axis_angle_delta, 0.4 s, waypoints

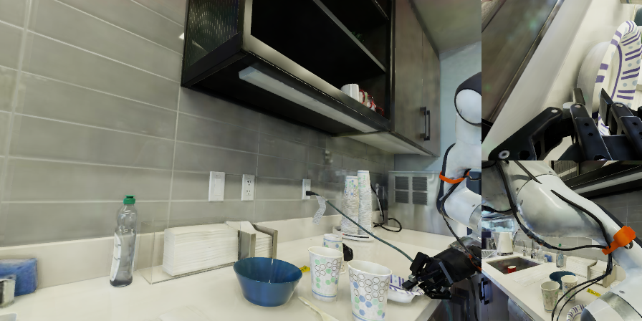R 424 -276 21, 56 64 -53, 35 40 85, 15. Camera 235 532 289, 76 -65 8, -65 -75 7

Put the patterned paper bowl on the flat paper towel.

position: -0.1 0.0 4.9; rotation: -0.61 -0.24 0.75 0.8; gripper: 1.5
